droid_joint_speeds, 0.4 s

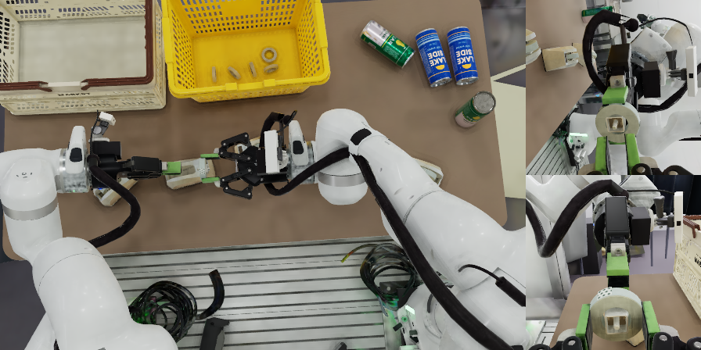R joints 62 0 -21 -142 124 114 -149, 335 110 214, 0 100 0, 100 0 0, 44. L joints -121 38 130 -159 -92 67 49, 338 176 223, 0 -98 -19, 0 -19 98, 15. Camera 112 1 1420, 17 0 -99, -6 -100 -1

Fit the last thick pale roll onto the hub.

[0.00, 0.00, 0.00, 0.00, 0.00, 0.00, 0.00, 0.96, -0.18, 0.80, 0.18, 0.34, 0.38, 0.15, -0.72, 0.73]
